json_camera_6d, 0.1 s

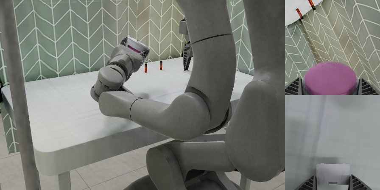R 202 -107 1266, -8 94 34, -69 -30 66, 46. L -22 -178 1129, 23 -47 85, -87 -49 -3, 80. Camera 427, 1 -93 -36
{"right": {"position": [0.202, -0.107, 1.266], "rotation": [-0.719, 0.183, -0.670, -0.690, -0.300, 0.659], "gripper": 0.046}, "left": {"position": [-0.022, -0.178, 1.129], "rotation": [-0.435, 0.735, 0.520, -0.870, -0.492, -0.031], "gripper": 0.080}}

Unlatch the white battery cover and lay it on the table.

{"right": {"position": [0.215, -0.092, 1.274], "rotation": [-0.710, 0.207, -0.673, -0.703, -0.275, 0.656], "gripper": 0.001}, "left": {"position": [-0.022, -0.178, 1.129], "rotation": [-0.434, 0.736, 0.520, -0.870, -0.492, -0.030], "gripper": 0.040}}
